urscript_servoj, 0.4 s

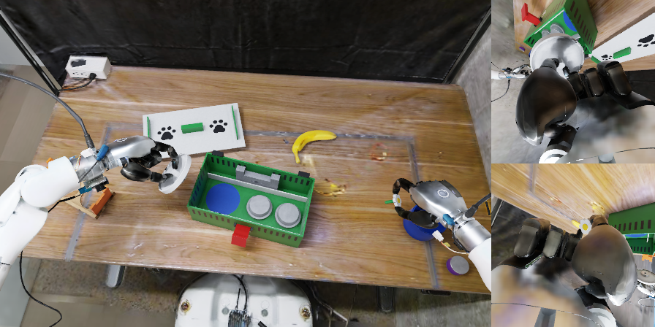R joints -111 -67 43 -108 -21 24 -1, 460 -376 191, 31 25 -92, -94 -7 -34, 27, tips -28 -143 239, -26 -180 240, -7 -144 142, 13 -146 137, 32 -150 128. L joints 60 63 -1 -108 -11 -14 -39, 482 187 257, -18 -68 -71, 98 -20 -5, 13, tips -30 157 228, -32 179 230, -12 153 144, 5 159 133, 24 162 123. Camera 111 -8 1038, 46 2 -89, 5 -100 0
servoj([-1.9411, -1.1680, 0.7545, -1.8868, -0.3693, 0.4142, -0.0141]) # right
rq_move(182) # right
set_thumb([-0.028, -0.143, 0.239]) # right
set_index([-0.026, -0.180, 0.240]) # right
set_middle([-0.007, -0.144, 0.142]) # right
set_ring([0.013, -0.146, 0.137]) # right
set_little([0.032, -0.150, 0.128]) # right
servoj([1.0494, 1.0955, -0.0261, -1.8887, -0.1963, -0.2423, -0.6775]) # left
rq_move(220) # left
set_thumb([-0.030, 0.157, 0.228]) # left
set_index([-0.032, 0.179, 0.230]) # left
set_middle([-0.012, 0.153, 0.144]) # left
set_ring([0.005, 0.159, 0.133]) # left
set_little([0.024, 0.162, 0.123]) # left

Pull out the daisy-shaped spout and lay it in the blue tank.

servoj([-1.9425, -1.2588, 0.7871, -1.7450, -0.3384, 0.4326, 0.1287]) # right
rq_move(255) # right
servoj([1.1353, 1.2054, -0.1505, -1.8920, -0.1218, -0.2878, -0.6971]) # left
rq_move(255) # left
